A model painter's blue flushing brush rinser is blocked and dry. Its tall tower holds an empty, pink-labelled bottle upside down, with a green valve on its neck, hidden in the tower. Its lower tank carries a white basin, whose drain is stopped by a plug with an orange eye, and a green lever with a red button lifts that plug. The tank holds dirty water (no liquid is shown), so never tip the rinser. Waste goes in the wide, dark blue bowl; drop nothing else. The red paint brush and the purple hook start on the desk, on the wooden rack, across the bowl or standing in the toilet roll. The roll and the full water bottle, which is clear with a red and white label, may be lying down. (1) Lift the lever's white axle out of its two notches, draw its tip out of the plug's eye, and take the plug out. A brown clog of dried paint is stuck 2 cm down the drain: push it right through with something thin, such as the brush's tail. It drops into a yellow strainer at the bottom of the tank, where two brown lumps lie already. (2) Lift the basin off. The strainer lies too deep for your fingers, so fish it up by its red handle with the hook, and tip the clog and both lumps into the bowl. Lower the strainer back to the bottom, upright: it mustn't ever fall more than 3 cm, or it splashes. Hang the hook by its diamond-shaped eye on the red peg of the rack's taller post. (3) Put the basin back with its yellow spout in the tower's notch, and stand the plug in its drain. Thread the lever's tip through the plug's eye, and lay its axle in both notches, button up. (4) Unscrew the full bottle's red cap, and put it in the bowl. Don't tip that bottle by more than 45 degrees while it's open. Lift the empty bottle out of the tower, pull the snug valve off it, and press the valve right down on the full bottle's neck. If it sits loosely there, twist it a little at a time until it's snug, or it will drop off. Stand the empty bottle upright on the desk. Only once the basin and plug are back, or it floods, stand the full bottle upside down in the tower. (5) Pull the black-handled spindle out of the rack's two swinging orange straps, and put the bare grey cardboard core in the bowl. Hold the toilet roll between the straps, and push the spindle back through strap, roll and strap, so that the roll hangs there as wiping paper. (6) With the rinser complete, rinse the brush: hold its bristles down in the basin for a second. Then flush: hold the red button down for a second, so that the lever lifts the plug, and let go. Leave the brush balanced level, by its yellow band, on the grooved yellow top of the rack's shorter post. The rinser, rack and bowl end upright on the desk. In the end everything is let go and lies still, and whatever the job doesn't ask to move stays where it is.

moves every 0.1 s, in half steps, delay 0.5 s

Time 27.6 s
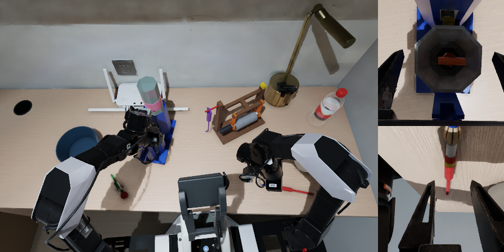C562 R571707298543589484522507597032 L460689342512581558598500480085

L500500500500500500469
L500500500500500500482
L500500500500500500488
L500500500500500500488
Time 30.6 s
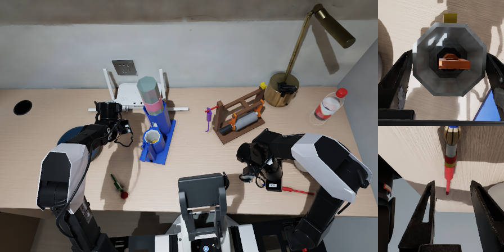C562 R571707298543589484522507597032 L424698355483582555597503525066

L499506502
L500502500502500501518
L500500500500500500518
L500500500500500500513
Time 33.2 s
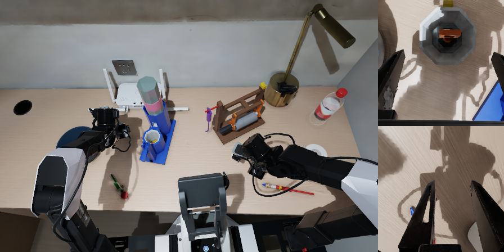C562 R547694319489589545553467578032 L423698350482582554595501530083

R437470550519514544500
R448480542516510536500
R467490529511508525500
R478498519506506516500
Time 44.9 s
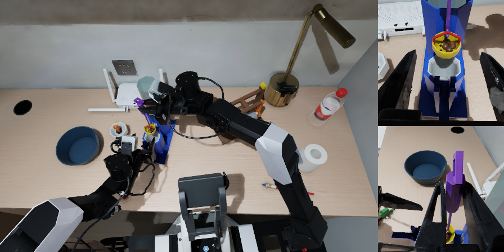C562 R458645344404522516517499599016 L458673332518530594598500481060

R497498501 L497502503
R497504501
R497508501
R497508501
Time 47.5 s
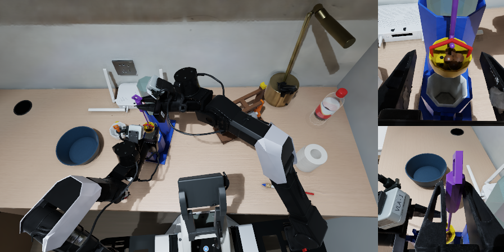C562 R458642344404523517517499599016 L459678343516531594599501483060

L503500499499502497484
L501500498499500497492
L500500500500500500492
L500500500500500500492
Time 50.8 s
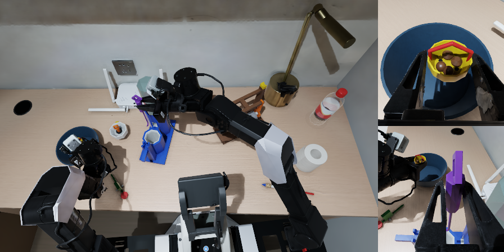C562 R457642344404523517517500599016 L389689335429531563566499575039

hold
hold
L498500499476510519490
L500500500450520536490
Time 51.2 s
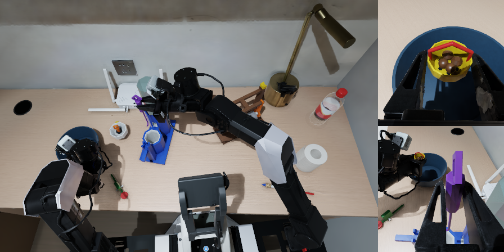C562 R457642344404523517517500599016 L383692335424531557560500580039

L500502500444522540490
L500500500443522542490
L500500500443522542490
L500500500443522542490
L500500500443524542490
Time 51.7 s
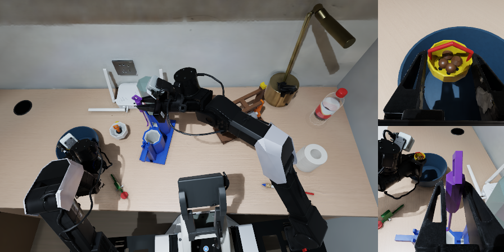C562 R457642344404523517517500599016 L382692335423530557563517576039

L500500500443522542490
L500500500444522540490
L502502501445522538490
L501500503447522537490
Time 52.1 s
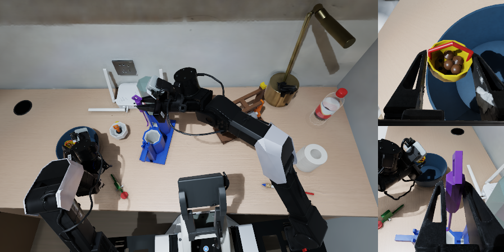C562 R457642344404523517517500599016 L382692334423530556560565547039

L501500503449522538490
L500498500449520538490
L500500500449520538490
L502500501447522537490
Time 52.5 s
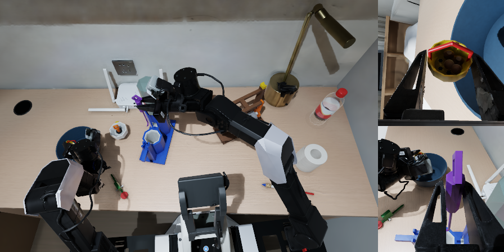C562 R457642344404523517517500599016 L382692334423530556539592504039

L502500501447520537490
L502500501449520538490
L502500501449522538490
L500500500447522537490
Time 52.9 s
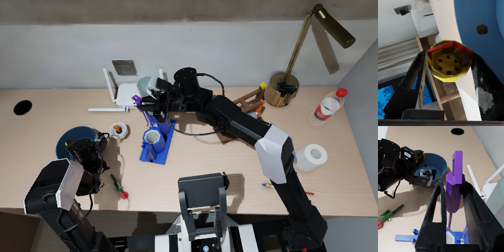C562 R457642344404523517517500599016 L382692334423530556508592462039

L500502500448520535490
L502500501471512520490
L502500501494504504490
hold
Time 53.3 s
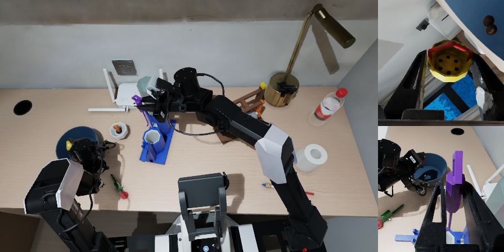C562 R457642344404523517517500599016 L382692334423530556476568430039

hold
L530492503518504484490
L557484505538506467490
L582472505551510453490
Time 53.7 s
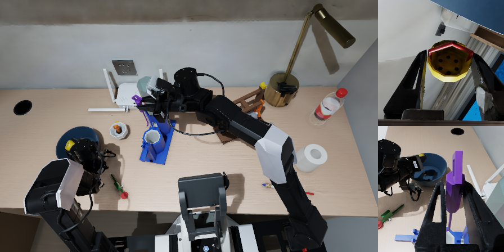C562 R457642344404523517517500599016 L382693334423530556457540419039

L591466507556510446490
L599460506557512438490
L603460506557514434490
L605458502553512430490
L605460502550514426490
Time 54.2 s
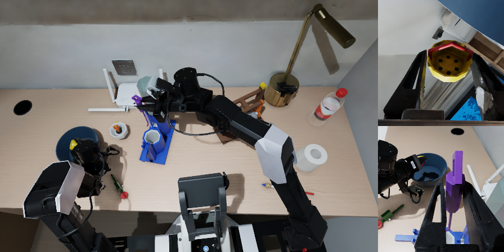C562 R457642344404523517517500599016 L388692335428532562465561428039

L605460502545516422490
L603462502542516420490
L603460502535516419490
L604464500530516417490
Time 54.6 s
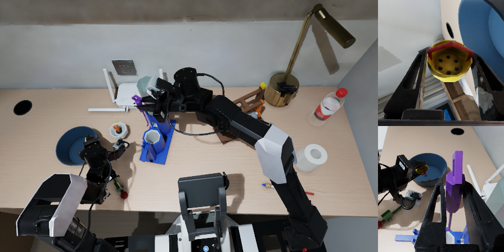C562 R457642344404523517517500599016 L405686336446532578500592462039

L601466496521516417490
L600472494514518418490
L593480490508516426490
L586490489502516435490
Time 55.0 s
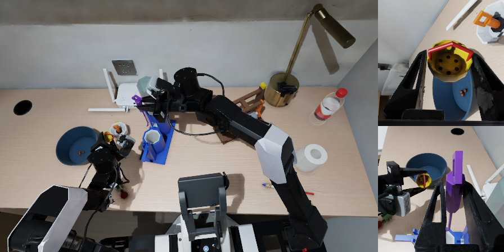C562 R457642344404523517517500599016 L424680337470530591552585489039

L581506487492516446490
L576520484486516454490
L555516501490512473490
L533512520493508490490
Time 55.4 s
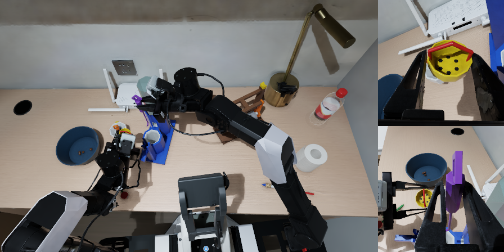C562 R457642344404523517517500599016 L442675336495527596591541494039

L516508527
L509508524
L502506514
L502504505
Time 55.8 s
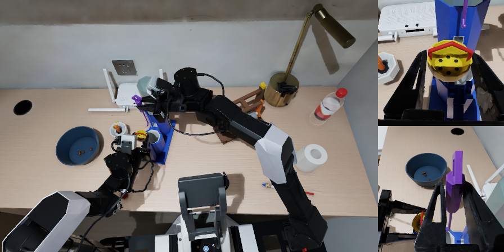C562 R457642344404523517517500599016 L455675335513529595599504485039

hold
hold
hold
L501500507
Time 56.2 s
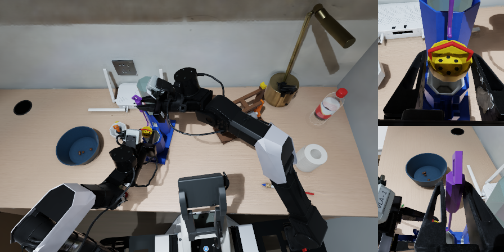C562 R457642344404523517517500599016 L459676338517530594598500482039

L500498513
L501500518
L501502518
L503504517
L504502515
L502502510
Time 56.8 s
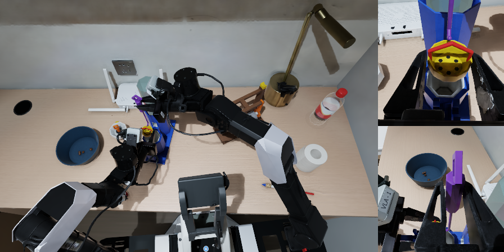C562 R457642344404523517517500599016 L459676340517531594598500482039

L500508504
L500514500
L498516499
L498510499
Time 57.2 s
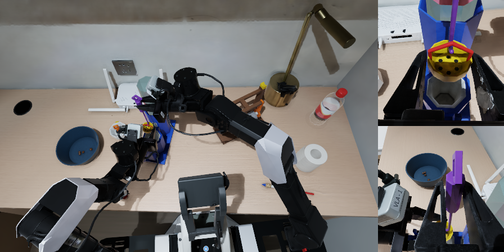C562 R457642344404523517517500599016 L459676343517531594598500482039

L500504500
hold
hold
L500500500502500501519
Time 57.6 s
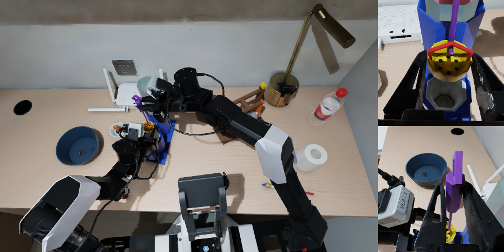C562 R457642344404523517517500599016 L459678344517531594598500482039

L501500498502500501519
L501502498499500502513
hold
hold
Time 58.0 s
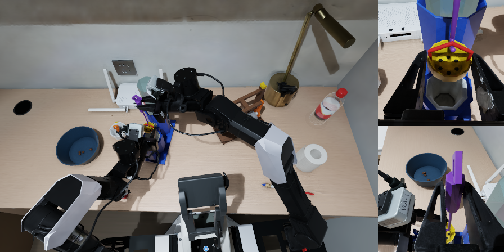C562 R457642344404523517517500599016 L459678344517531593598500482039

hold
hold
hold
hold
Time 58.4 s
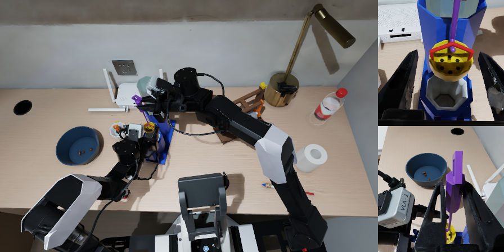C562 R457642344404523517517500599016 L459678344517531594598500482057

L498492477
L492484455
L491474439
L491468434
R502520501 L494472446
R502540501498502499490 L496476461
R501552498 L499486479
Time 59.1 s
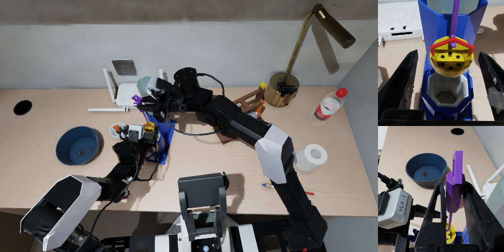C562 R457642344404523517517500599016 L459679341516532593599501483057

R501548498 L500492491
R501536498
R503530499
R502528501
